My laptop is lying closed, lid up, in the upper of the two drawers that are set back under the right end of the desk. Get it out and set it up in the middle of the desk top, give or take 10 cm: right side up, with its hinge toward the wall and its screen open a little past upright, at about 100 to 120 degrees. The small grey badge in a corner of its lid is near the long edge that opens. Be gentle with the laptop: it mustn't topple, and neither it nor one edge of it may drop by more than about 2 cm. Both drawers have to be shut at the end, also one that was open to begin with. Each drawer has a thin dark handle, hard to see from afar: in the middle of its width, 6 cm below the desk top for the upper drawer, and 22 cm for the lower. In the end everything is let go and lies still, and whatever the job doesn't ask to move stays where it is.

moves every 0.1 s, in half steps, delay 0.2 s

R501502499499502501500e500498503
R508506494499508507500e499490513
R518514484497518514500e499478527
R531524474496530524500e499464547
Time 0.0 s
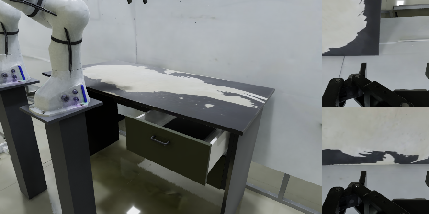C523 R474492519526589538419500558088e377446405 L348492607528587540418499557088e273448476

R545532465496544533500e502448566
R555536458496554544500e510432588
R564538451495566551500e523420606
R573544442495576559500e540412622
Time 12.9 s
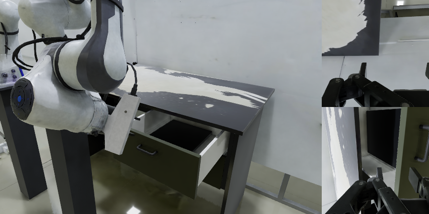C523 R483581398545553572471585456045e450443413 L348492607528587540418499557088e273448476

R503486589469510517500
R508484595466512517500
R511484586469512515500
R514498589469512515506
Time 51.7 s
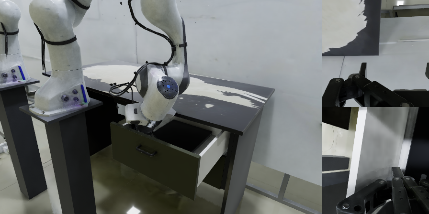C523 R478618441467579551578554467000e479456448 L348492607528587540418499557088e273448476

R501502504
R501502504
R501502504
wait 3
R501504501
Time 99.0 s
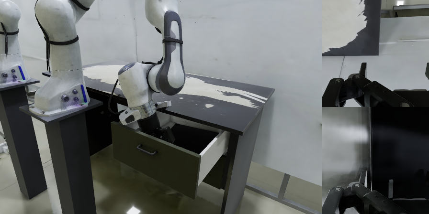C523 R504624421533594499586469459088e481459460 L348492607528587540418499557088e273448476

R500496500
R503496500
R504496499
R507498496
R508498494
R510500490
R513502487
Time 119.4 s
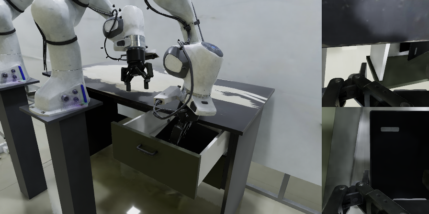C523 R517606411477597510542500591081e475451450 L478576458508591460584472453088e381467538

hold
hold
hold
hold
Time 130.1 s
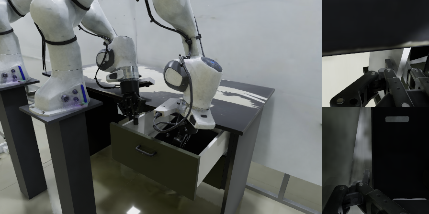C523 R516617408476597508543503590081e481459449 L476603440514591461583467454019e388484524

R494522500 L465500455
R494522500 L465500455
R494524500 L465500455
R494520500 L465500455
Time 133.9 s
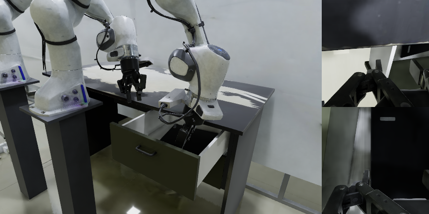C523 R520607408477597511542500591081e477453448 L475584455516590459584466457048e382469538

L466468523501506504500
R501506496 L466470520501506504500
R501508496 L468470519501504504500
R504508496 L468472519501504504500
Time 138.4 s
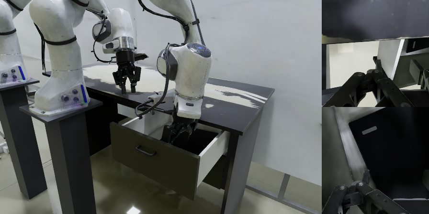C523 R517607411490598516576497565081e473449447 L469578460513591460583468454048e377461542

R468480527500556486500
R468480527500556486500
R468480524500556489500
R466480523500556489504
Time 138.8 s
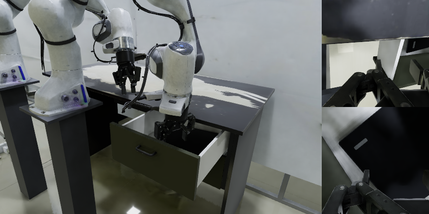C523 R515607414501599516591492542081e471446446 L469578460513591460583468454048e377461542

R468480522500556489500
R466480520500554489505
R465480519498552487500
R463480517497550489500
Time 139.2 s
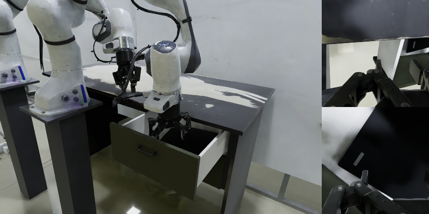C523 R512607416511598514598487514085e469445445 L469578460513591460583468454048e377461542

R463480517497550489500
R465482516497548489500
R466484515497546489500
R469494512497542489500
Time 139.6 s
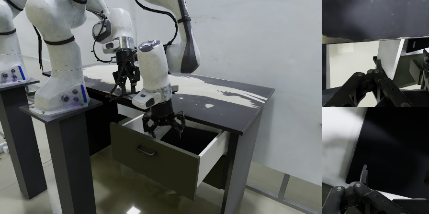C523 R509607419520598509597482485086e468444444 L469578461513591460583468454048e377461542

R473504510496540487500
R479520507496526487500
R482534504496512490500
R479544502494504494500
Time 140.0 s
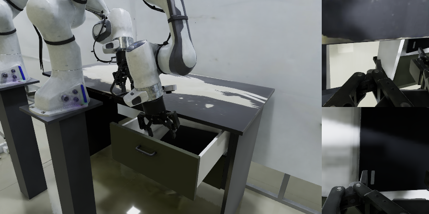C523 R506607421527596504590476462086e469444446 L469578461513591460583468454048e377461542

R479538499494500497500
R482536496494500497500
R487530493494498497500
R490526493493498496500
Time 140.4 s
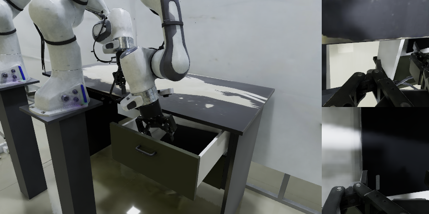C523 R504612422531595503587473458086e471447449 L469578461513591460583468454048e377461542

R491526492491498497500
R491526492491498497500
R493526493491498497500
R494524492491498497500
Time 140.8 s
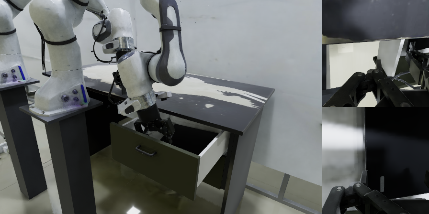C523 R503615422533595503586471458086e474449449 L469578461513591460583468454048e377461542

R496520490493498499500
R497514489493498499500
R498510487493498499500
R497506489493498499500
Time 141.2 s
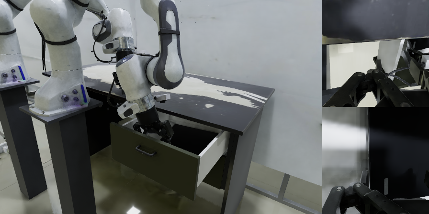C523 R503617422533594503586471458086e475451450 L469578461513591460583468454048e377461542

R497506489493498499500
R497506489492498500500
R497506492494500500500
R497506497
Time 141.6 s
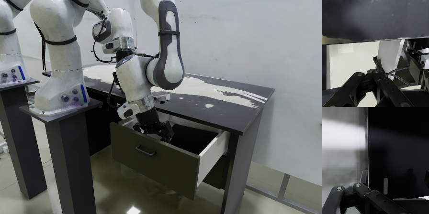C523 R503618421534594502586470459086e476452450 L469578461513591460583468454048e377461542

hold
hold
hold
hold
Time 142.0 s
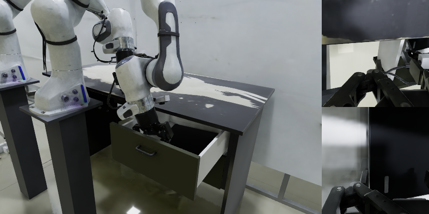C523 R503618421534594500586469460086e477453452 L469578461513591460583468454048e377461542

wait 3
R500500500
R501504499
R503508500
R504514499
R503518497
R503522497
R501524496
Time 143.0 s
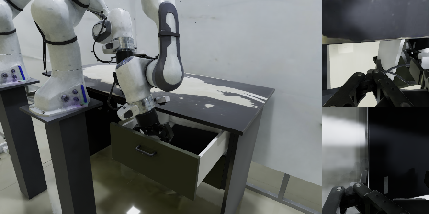C523 R503619421534594500586469459086e477453452 L469578461513591460583468454048e377461542

R501524496
R501518496
R500512497e509512508
R501506499e506508508
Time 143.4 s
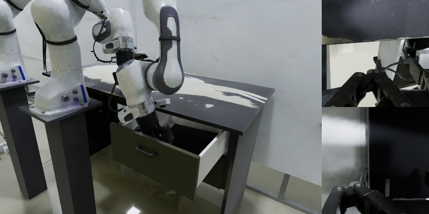C523 R503622420534594500586469459086e479455452 L469578461513591460583468454048e377461542

hold
hold
hold
R500502503
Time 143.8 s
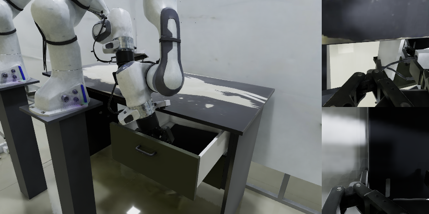C523 R504622420534594500586469460086e479456452 L469578461513591460583468454048e377460542

hold
hold
hold
hold
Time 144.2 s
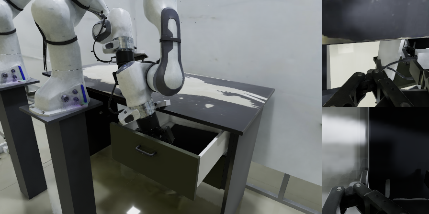C523 R504622420534594500586469460086e479457453 L469578461513591460583468454048e377460542

hold
R501500499
R504500496
R508500494
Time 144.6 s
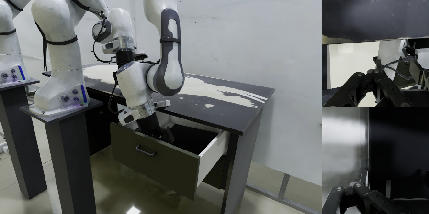C523 R504623420534594500586469459086e480457453 L469578461513591460583468454048e377460542

R510500493
R511500491
R515500487
R520500486
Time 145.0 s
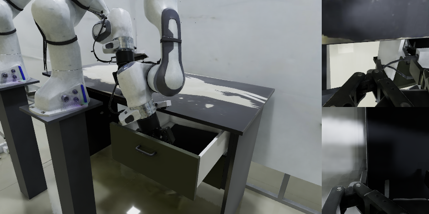C523 R504623420534594499586469459086e480457453 L469578461513591460583468454048e377460542

R522500483
R524498481
R528496477
R532496476
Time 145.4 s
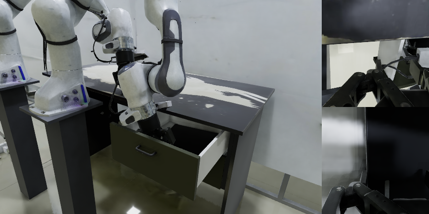C523 R505623419533594500586470458086e480458453 L469578461513591460583468454048e377460542

R535496473
R535496473
R535496473
R535494473
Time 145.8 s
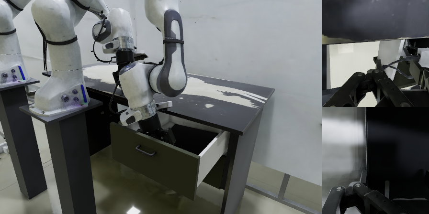C523 R505623419532595500586471459086e480458453 L469578461513591460583468454048e377460542

R535494473
R535494473
R535494473
R535494473
R535494473
R535494473
R535494473
R536492471
R536490471
R536486471
R536480471
R536476471
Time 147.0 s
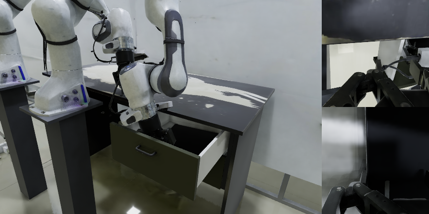C523 R505623419532595501586471459086e480458453 L469578461513591460583468454048e377460542

R536470471
R536464471
R536456471497498494500
R538450470497498494500
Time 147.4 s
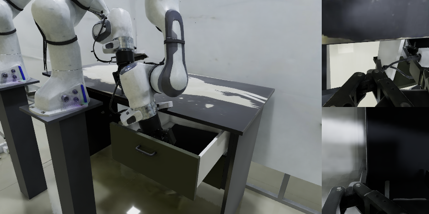C523 R505623419531595501587472459086e480458453 L469578461513591460583468454048e377460542

R538442470497500494500
R538436470496500493500
R539430468497500492500
R541426470497500492500
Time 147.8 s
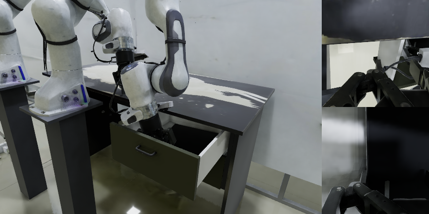C523 R505623419530595501587473459086e480458453 L469578461513591460583468454048e377460542

R542422468498500490500
R542418468498500490500
R543416467498500487500
R543416467498500487500
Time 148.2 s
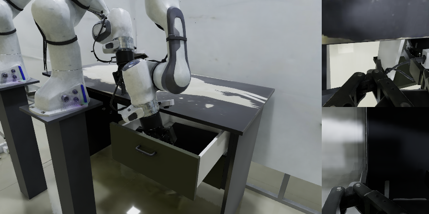C523 R505621419528596500588474459086e479456453 L469578461513591460583468454048e377460542

R546416467498500487500
R546418467498500487500
R548420465498498487500
R548422465498498487500
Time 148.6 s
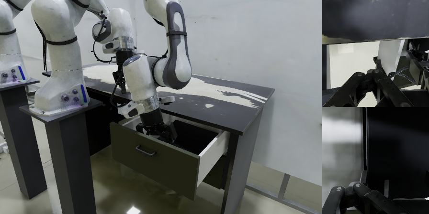C523 R505617419528596500588474459086e477453453 L469578461513591460583468454048e377460542

R549422464498500487500
R548428465497500486500
R548434465497500486500
R548438465497498486500
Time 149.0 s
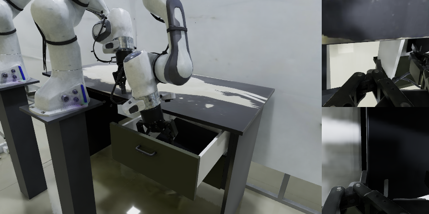C523 R505614419528596501588475459086e475450452 L469578461513591460583468454048e377460542

R546442467497498486500
R546444467497498486500
R546444467497498486500
R546444467497498486500
R546444467497498486500
R546444467497498486500
R546444467497498486500
R546444467497498486500
R546444467497498486500
R546442467497498486500
R546440467497498486500
R548436465497498486500
R548432465497498486500
R548428465498498487500
R548428465498498487500
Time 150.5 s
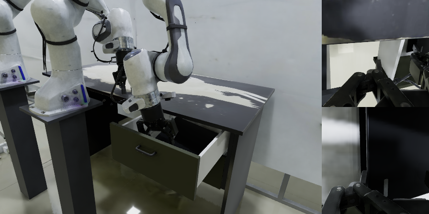C523 R505613419528596500588474459086e474449452 L469578461513591460583468454048e377460542

R546430464497500486500
R545436465497500486500
R545440465497498486500
R543444467497498486500
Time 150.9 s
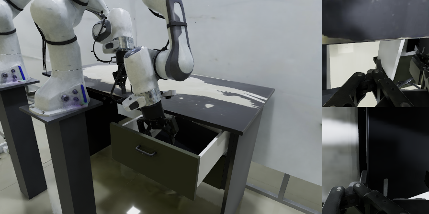C523 R506611419528596501588475459086e473448452 L469578461513591460583468454048e377460542

R543444467497498486500
R543444467497498486500
R543444467497498486500
R543444467497498486500
R543444467497498486500
R543444467497498486500
R543442467497498486500
R545438465497498486500
R545440465497498486500
R545440465498498487500
R543442467498498487500
R543442467498498487500
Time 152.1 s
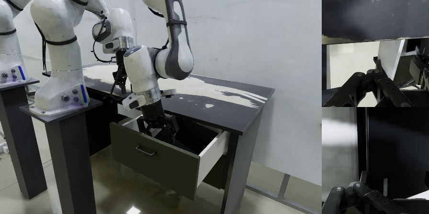C523 R506610419528596501587474459086e472447451 L469578461513591460583468454048e377460542

R543444467496498487500
R543444467496498487500
R543444467496498487500
R543444467496498487500
R541448467496498487500
R538452470496498487500
R534460474496498487500
R529466476496498487500
R525472480496498487500
R521480481496498487500
R517486486496498487500
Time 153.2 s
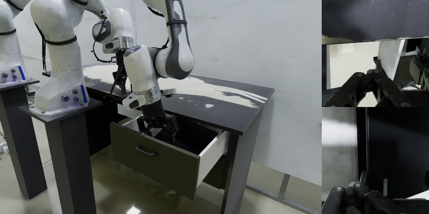C523 R506610419529596501587474459086e472447451 L469578461513591460583468454048e377460542

R513492490497498489500
R506492494497496492500
R499492499497496492500
R493492502497496494500
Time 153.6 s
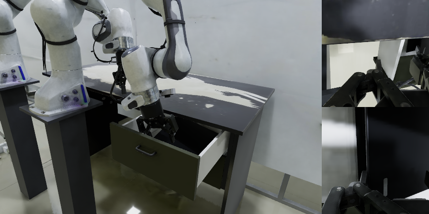C523 R506610419531595500586472458086e472447451 L469578461513591460583468454048e377460542

R487492504497496494500
R483492509497496497500
R479492510497496497500
R475492512
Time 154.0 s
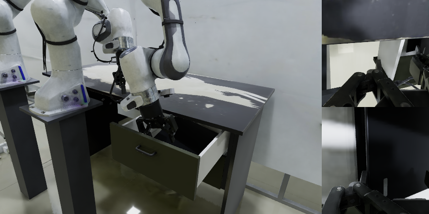C523 R506610419533595500586470458086e472447452 L469578461513591460583468454048e377460542

R473490513
R479490510
R483488509
R489486506499496496500
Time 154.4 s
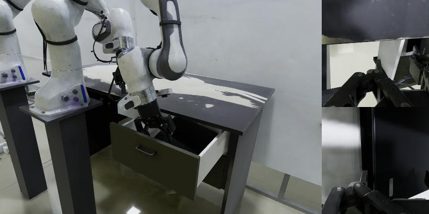C523 R504611420532595499586470458086e472447453 L469578461513591460583468454048e377460542

R490486504499496496500
R490486504499496496500
R490486504
R493486504
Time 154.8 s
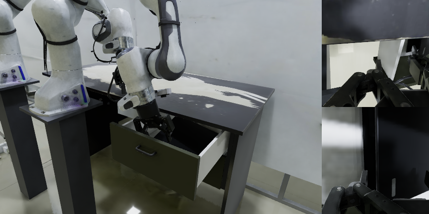C523 R503611420533595499586470458086e472447453 L469578461513591460583468454048e377460542

R496484504
R500484503
R503486503
R504490501
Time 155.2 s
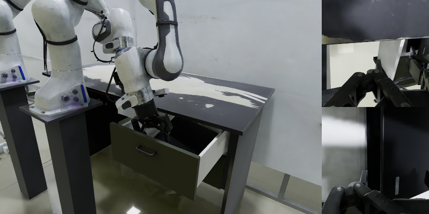C523 R501611421533594499586469459086e471446453 L469578461513591460583468454048e377460542

R503496500
hold
R497504497
R497504497
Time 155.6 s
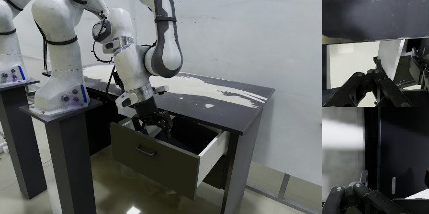C523 R502609421534594500586468460086e469444453 L469578461513591460583468454048e377460542

R499504496
R500504497
R500504497
R500504497
R500504497
R500504497
R501504499
R501504501
R501504501
R501504501
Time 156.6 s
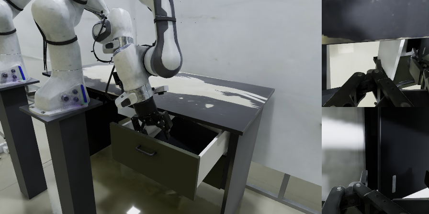C523 R502609421534594499586468459086e469444452 L469578461513591460583468454048e377460542

R501504501
R501504501
R503490500497498503500
R504476499493496504500
R513462484486494509500
R525446471480492512500
R545452454478490512500
R557462441478490512500
R561478431479488513500 L507510487
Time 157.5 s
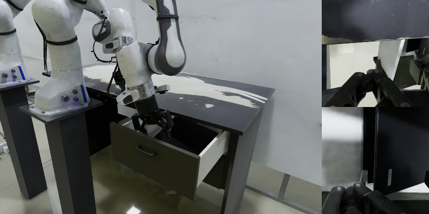C523 R503605417530595493588470464086e469444453 L469578461513591460583468454048e377460542

R558494426479490513500 L512520476
R553516423482494513500 L521538456
R546534422483496514500 L530554440
R540546424486498514500 L540568430
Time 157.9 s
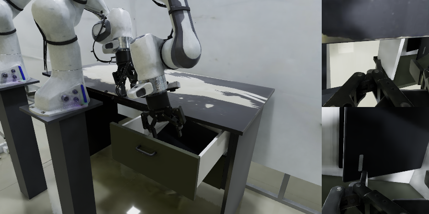C523 R512601408527595485591470473086e470445452 L468578459513591460583468454048e378462540

R539550426486500514500 L546576424
R530540446490502510500e545558494 L546578436
R521528464493502507500e531540502 L542578449
R512514481494504506500 L536574463
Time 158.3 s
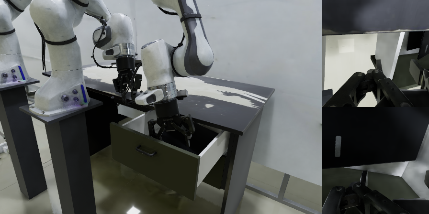C523 R517605399524595481593472476086e475451450 L470584451512591460583469453048e382466535

R508504489496502504500 L534568471
R508498491496502504500 L529562476
R507498493 L527554478
R507500496 L525548480
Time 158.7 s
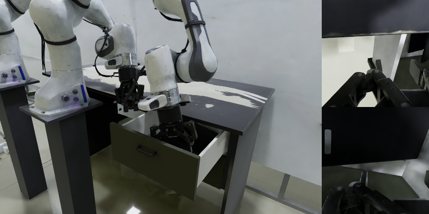C523 R518608397522595480593473476086e478454449 L473593446511591460583469454048e385474530

R504502499 L521538484
R500504500 L521534487
R500504500 L520534486
L520536486
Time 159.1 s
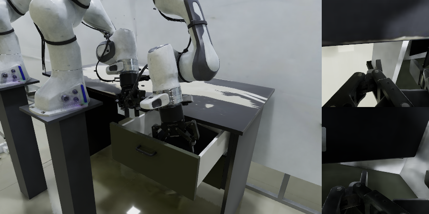C523 R519607396521595479594474476086e478455449 L474597444511591459583469454048e387478529

L518538484
L518538484
L518534487
L515528490
